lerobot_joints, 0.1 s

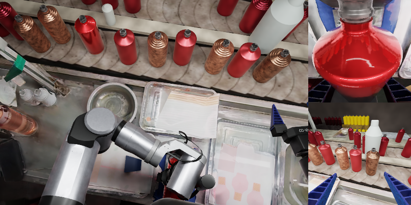R joints 4 -37 -31 -136 -60 56 -95, 440 -323 319, 93 25 -25, 26 -97 0, 103. L joints -79 20 -82 -110 73 84 -19, 161 -44 61, -8 0 -100, 0 -100 0, 81. Camera 179 43 981, 29 5 -96, 18 -98 0
{"right_j1.pos": 3.8, "right_j2.pos": -36.6, "right_j3.pos": -30.5, "right_j4.pos": -136.2, "right_j5.pos": -60.0, "right_j6.pos": 56.3, "right_j7.pos": -95.2, "right_grip.pos": 100, "left_j1.pos": -78.7, "left_j2.pos": 19.9, "left_j3.pos": -81.9, "left_j4.pos": -110.1, "left_j5.pos": 73.2, "left_j6.pos": 83.7, "left_j7.pos": -19.4, "left_grip.pos": 78}

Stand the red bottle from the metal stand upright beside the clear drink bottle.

{"right_j1.pos": 3.8, "right_j2.pos": -36.6, "right_j3.pos": -30.5, "right_j4.pos": -136.2, "right_j5.pos": -60.0, "right_j6.pos": 56.3, "right_j7.pos": -95.2, "right_grip.pos": 100, "left_j1.pos": -78.6, "left_j2.pos": 19.4, "left_j3.pos": -82.6, "left_j4.pos": -112.0, "left_j5.pos": 72.6, "left_j6.pos": 83.8, "left_j7.pos": -21.6, "left_grip.pos": 63}
